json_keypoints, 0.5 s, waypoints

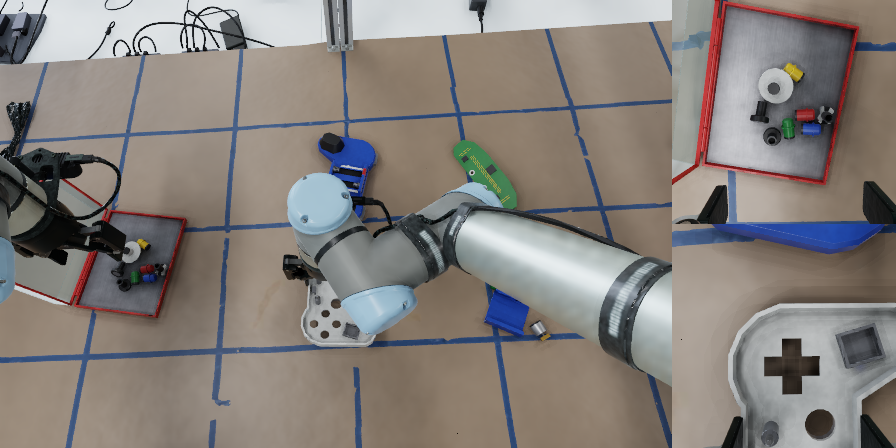R 424 37 35, 1 3 -100, -6 -100 -3, 74. L 442 405 155, 0 0 -100, 1 -100 0, 87. Camera 171 -12 823, 42 4 -91, -3 -100 -6
{"right": {"points": [421.7, 33.2, 154.9, 426.2, 83.7, 36.4, 420.8, -10.0, 33.5]}, "left": {"points": [441.7, 404.5, 274.9, 442.2, 351.2, 154.8, 441.1, 458.4, 155.1]}}

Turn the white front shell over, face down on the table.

{"right": {"points": [381.5, 36.2, 148.3, 406.5, 62.6, 30.9, 406.7, 9.2, 31.1]}, "left": {"points": [441.7, 404.5, 275.0, 442.4, 351.1, 154.8, 441.2, 458.7, 155.2]}}
